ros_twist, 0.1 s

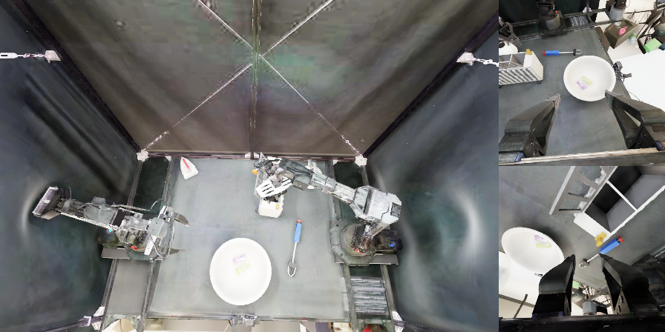R 124 -82 238, -18 7 -98, 48 -86 -16, 33. L -47 214 340, -16 -80 -57, -98 20 -1, 69. Camera -166 17 1135, 44 0 -90, 2 -100 1

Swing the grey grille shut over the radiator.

right_twist: {linear: {x: 0.099, y: 0.081, z: 0.068}, angular: {x: 0.13, y: -0.16, z: 0.67}}
right_gripper: {position: 0.034}
left_twist: {linear: {x: 0.000, y: 0.000, z: 0.000}, angular: {x: 0.00, y: 0.00, z: 0.00}}
left_gripper: {position: 0.070}
